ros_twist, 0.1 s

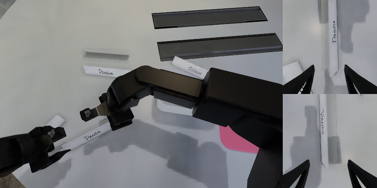R 391 94 65, -18 36 -92, 90 44 0, 69. L 312 240 65, 25 -37 -89, -89 -45 -6, 55. Camera 271 2 562, 39 -2 -92, -1 -100 2

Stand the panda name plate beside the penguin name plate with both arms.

right_twist: {linear: {x: -0.002, y: 0.004, z: -0.003}, angular: {x: 0.00, y: 0.00, z: 0.00}}
right_gripper: {position: 0.070}
left_twist: {linear: {x: -0.001, y: -0.003, z: 0.000}, angular: {x: 0.00, y: 0.00, z: 0.00}}
left_gripper: {position: 0.056}
